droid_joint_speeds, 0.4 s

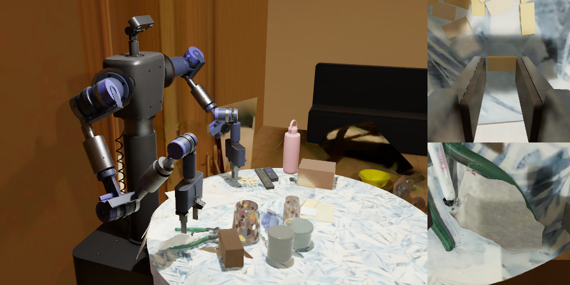R joints 118 -68 -67 -105 14 140 -3, 410 -480 98, -1 1 -100, -2 -100 -1, 90. L joints 43 92 -36 -84 -39 110 -117, 404 81 34, 1 1 -100, 65 -76 0, 20. Camera 934 -1678 878, -32 88 -34, 94 34 0

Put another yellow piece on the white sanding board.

[0.00, 0.00, 0.00, 0.00, 0.00, 0.00, 0.00, 0.00, -0.08, 0.44, 0.27, 0.31, 0.00, -0.09, -0.62, 0.82]
